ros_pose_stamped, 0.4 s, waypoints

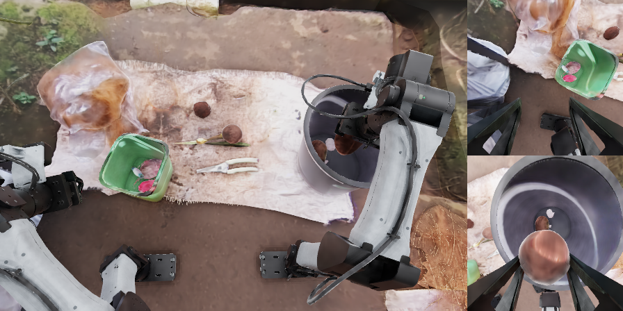R 287 -322 287, 28 -9 -95, -39 -92 -3, 61. L 173 331 266, 44 9 -89, 21 -98 1, 73. Camera 22 -28 850, 35 -3 -94, -2 -100 2
right_pose: {position: {x: 0.2872, y: -0.3223, z: 0.2868}, orientation: {x: 0.968, y: -0.200, z: 0.150, w: 0.017}}
right_gripper: {position: 0.0608}
left_pose: {position: {x: 0.1727, y: 0.3313, z: 0.2663}, orientation: {x: -0.967, y: -0.105, z: -0.230, w: 0.022}}
left_gripper: {position: 0.0733}

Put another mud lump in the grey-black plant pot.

right_pose: {position: {x: 0.3101, y: -0.3719, z: 0.1375}, orientation: {x: 0.973, y: -0.213, z: 0.064, w: 0.064}}
right_gripper: {position: 0.0209}
left_pose: {position: {x: 0.1727, y: 0.3312, z: 0.2661}, orientation: {x: -0.967, y: -0.105, z: -0.230, w: 0.022}}
left_gripper: {position: 0.0726}
